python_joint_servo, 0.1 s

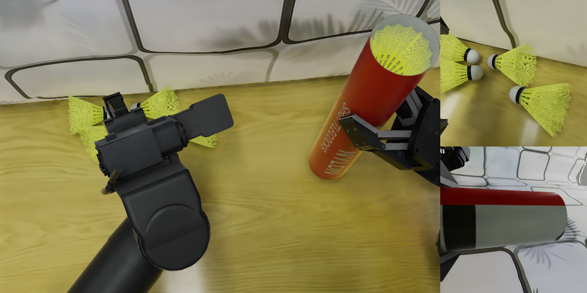R joints 13 -19 1 -99 -41 -23 61, 381 -166 273, 47 77 43, 85 -52 0, 66. L joints -14 12 -43 -101 -104 59 -93, 427 142 89, 40 23 -89, -86 -24 -45, 89. Camera 152 27 844, 31 -4 -95, -11 -99 0
right.servo_j([0.225, -0.331, 0.017, -1.722, -0.712, -0.397, 1.067])
right.gripper.move(0.066)
left.servo_j([-0.246, 0.206, -0.756, -1.757, -1.823, 1.029, -1.628])
left.gripper.move(0.089)

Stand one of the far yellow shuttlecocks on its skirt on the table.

right.servo_j([0.221, -0.328, 0.025, -1.707, -0.712, -0.412, 1.070])
right.gripper.move(0.025)
left.servo_j([-0.269, 0.171, -0.748, -1.693, -1.871, 1.055, -1.653])
left.gripper.move(0.088)
